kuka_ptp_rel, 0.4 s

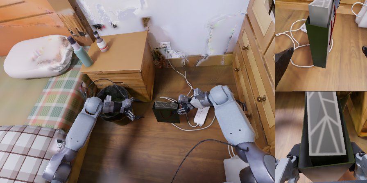R joints -40 38 9 68 22 -1 -76, 506 -293 310, 25 77 -58, 95 -32 -1, 48. L joints 17 -74 14 -66 -10 15 70, 525 -129 358, -7 -86 -50, -100 9 -1, 101. Camera 75 -248 1186, 58 14 -81, -13 -96 -26

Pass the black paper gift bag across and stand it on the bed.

R: PTP_REL {A1 3.97, A2 -0.92, A3 -5.79, A4 -2.01, A5 2.28, A6 2.69, A7 -1.36}
R: GRIP(5.2)
L: PTP_REL {A1 -5.18, A2 -1.40, A3 4.06, A4 5.14, A5 -1.99, A6 -1.77, A7 2.98}
